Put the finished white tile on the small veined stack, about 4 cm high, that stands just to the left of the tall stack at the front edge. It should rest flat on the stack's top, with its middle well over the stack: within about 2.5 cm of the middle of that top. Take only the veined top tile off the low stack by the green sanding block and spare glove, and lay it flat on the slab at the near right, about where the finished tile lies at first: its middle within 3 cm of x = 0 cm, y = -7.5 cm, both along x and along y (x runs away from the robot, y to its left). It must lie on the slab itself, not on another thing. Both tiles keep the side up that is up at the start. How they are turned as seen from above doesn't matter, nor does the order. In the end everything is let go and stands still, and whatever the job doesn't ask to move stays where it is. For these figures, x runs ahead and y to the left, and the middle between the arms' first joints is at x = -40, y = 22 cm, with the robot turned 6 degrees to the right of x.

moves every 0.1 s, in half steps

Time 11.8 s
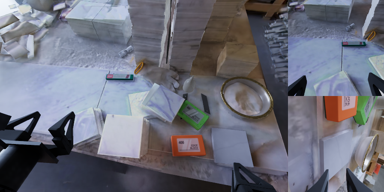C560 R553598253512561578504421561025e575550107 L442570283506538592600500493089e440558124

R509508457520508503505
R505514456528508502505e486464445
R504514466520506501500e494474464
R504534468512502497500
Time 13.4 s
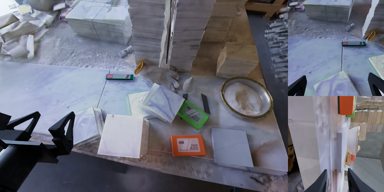C560 R552606242515525596505403524029e570543097 L442570283506538592600500493089e440558124

R504498502
R504498502
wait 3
R500484504486500501491
R500468506472498504491
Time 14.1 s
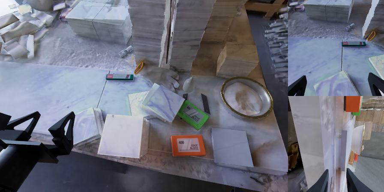C560 R553607242516533593505406533023e572543097 L442570283506538592600500493089e440558124

R499444512470496504484
R497438514468494504489
R501454522464496506486e575504541
R506460536464496506492e574518561
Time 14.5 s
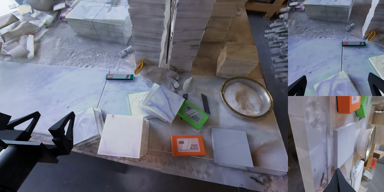C560 R553599244512558581508418557000e583543102 L442570283506538592600500493089e440558124

R512468559468496504500
R515476571468498504500
R513490577468500504500
R516498583466500504500
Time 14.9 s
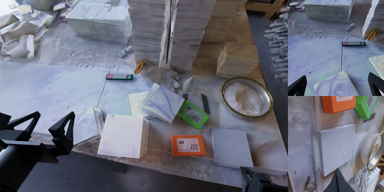C560 R555595254509573568510432572000e590549116 L442570283506538592600500493089e440558124

R514500563476500504500e510538596
R515502569472500504500e509538610
R511502567472498504500
R510500555480498503500e508522590
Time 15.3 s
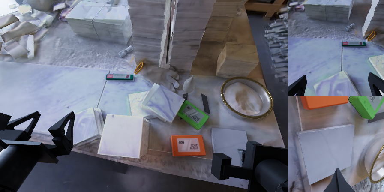C560 R558597266507586551512449585000e593556136 L442570283506538592600500493089e440558124

R507496540488498501500e504512558
R507500540484498501500
R502508526482498503500
R507504544482500503500
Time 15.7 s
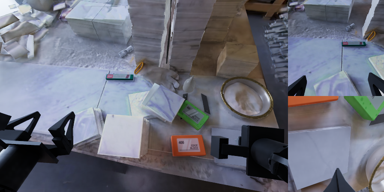C560 R560599272506592539512461591000e593558149 L442570283506538592600500493089e440558124

R509498540486500501500
R504494532492498501500
R502518534492498501500
R500544536488498503500
